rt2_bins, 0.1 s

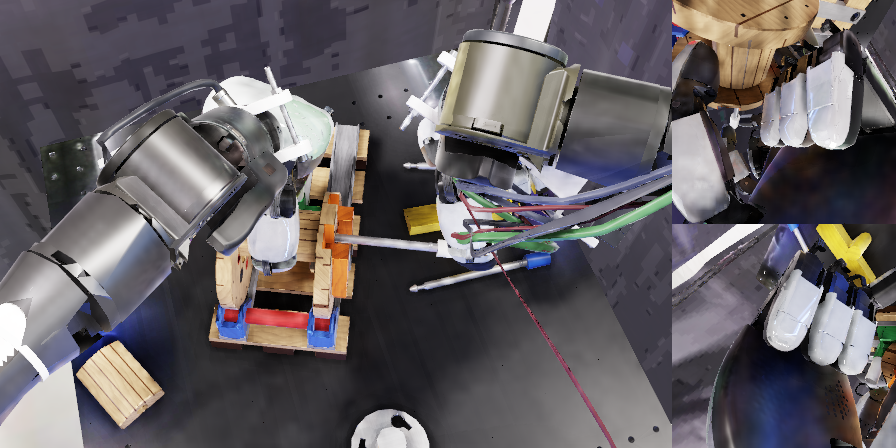R 430 -123 110, -35 33 -88, -81 36 46, 11, tips 33 87 68, 33 51 74, 25 75 6, 39 75 -6, 52 74 -22. L 496 27 115, -27 -16 -95, 91 -37 -20, 46, tips 22 -103 71, 21 -32 74, 23 -72 9, 39 -70 -3, 56 -67 -12. Camera 171 74 698, 47 -14 -87, -29 -96 0

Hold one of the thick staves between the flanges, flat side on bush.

0 128 129 128 128 128 128 255 128 128 128 128 128 128 128 128 128 128 128 128 128 128 128 128 128 128 128 128 128 255 128 128 128 128 128 128 128 128 128 128 128 128 128 128 128
